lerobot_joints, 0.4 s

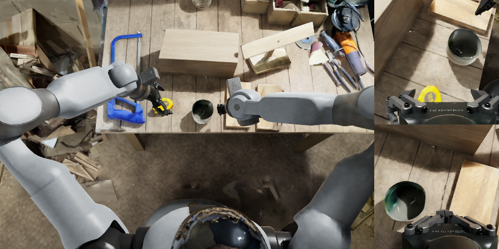R joints 48 62 -107 110 153 -13 42, 476 -106 88, 32 7 -94, 22 -98 0, 1. L joints 130 53 -61 -95 -87 19 26, 498 110 100, 12 -44 -89, -94 -33 4, 101. Camera 67 42 1169, 30 0 -95, 0 -100 0
{"right_j1.pos": 47.6, "right_j2.pos": 61.9, "right_j3.pos": -107.0, "right_j4.pos": 110.4, "right_j5.pos": 153.3, "right_j6.pos": -13.0, "right_j7.pos": 41.6, "right_grip.pos": 1, "left_j1.pos": 129.6, "left_j2.pos": 53.2, "left_j3.pos": -60.9, "left_j4.pos": -95.4, "left_j5.pos": -86.9, "left_j6.pos": 18.8, "left_j7.pos": 26.2, "left_grip.pos": 99}

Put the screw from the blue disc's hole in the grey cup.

{"right_j1.pos": 40.0, "right_j2.pos": 69.4, "right_j3.pos": -96.9, "right_j4.pos": 106.7, "right_j5.pos": 155.3, "right_j6.pos": -11.6, "right_j7.pos": 48.8, "right_grip.pos": 0, "left_j1.pos": 129.6, "left_j2.pos": 53.2, "left_j3.pos": -60.9, "left_j4.pos": -95.4, "left_j5.pos": -86.9, "left_j6.pos": 18.8, "left_j7.pos": 26.2, "left_grip.pos": 100}
